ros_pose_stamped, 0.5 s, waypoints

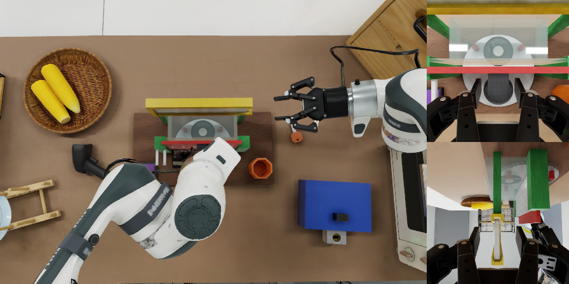R 662 -155 171, 0 92 -39, -100 1 0, 50. L 554 48 140, 37 3 -93, 0 -100 -3, 50. Camera 484 11 870, 13 1 -99, -1 -100 -1
right_pose: {position: {x: 0.6616, y: -0.1547, z: 0.1713}, orientation: {x: -0.586, y: 0.591, z: 0.391, w: 0.392}}
right_gripper: {position: 0.0499}
left_pose: {position: {x: 0.5543, y: 0.0485, z: 0.1404}, orientation: {x: -0.982, y: 0.004, z: -0.190, w: 0.014}}
left_gripper: {position: 0.0499}

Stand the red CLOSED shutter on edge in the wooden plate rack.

right_pose: {position: {x: 0.6545, y: -0.1713, z: 0.1548}, orientation: {x: -0.714, y: 0.498, z: 0.345, w: 0.351}}
right_gripper: {position: 0.0498}
left_pose: {position: {x: 0.5545, y: 0.0483, z: 0.1403}, orientation: {x: -0.982, y: 0.005, z: -0.189, w: 0.014}}
left_gripper: {position: 0.0004}
